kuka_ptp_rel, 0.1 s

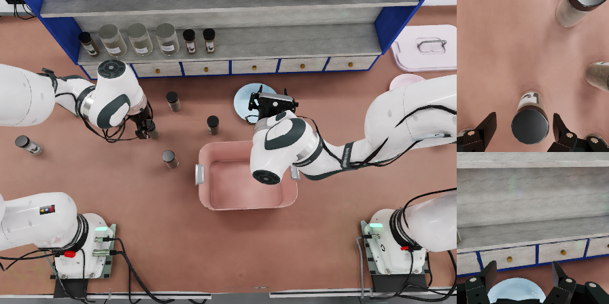R joints 19 10 48 -134 -92 108 139, 420 -118 247, 93 -15 -34, -16 -99 -1, 72. L joints 13 2 -41 -152 4 153 -123, 371 324 85, 0 1 -100, 100 3 0, 72. Camera -88 27 1045, 35 0 -94, -1 -100 -1

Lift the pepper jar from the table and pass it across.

R: PTP_REL {A1 0.48, A2 1.37, A3 -0.10, A4 1.15, A5 -1.50, A6 0.52, A7 -0.43}
R: GRIP(72.3)
L: PTP_REL {A1 -0.09, A2 0.04, A3 0.11, A4 0.01, A5 0.04, A6 0.03, A7 -0.02}
L: GRIP(71.6)
